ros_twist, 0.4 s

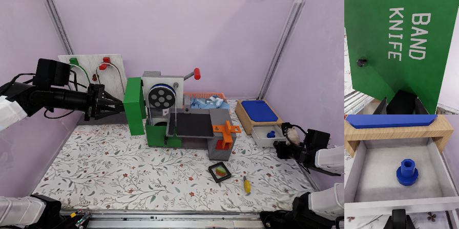R 315 -472 51, 82 4 -57, 4 -100 0, 14. L 253 189 325, 26 -88 -39, 10 -37 92, 35. Camera -174 6 647, 77 1 -64, 0 -100 -1

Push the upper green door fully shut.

right_twist: {linear: {x: -0.009, y: -0.001, z: 0.002}, angular: {x: 0.00, y: 0.00, z: 0.00}}
right_gripper: {position: 0.011}
left_twist: {linear: {x: 0.027, y: 0.038, z: 0.000}, angular: {x: 0.02, y: -0.01, z: -0.17}}
left_gripper: {position: 0.030}
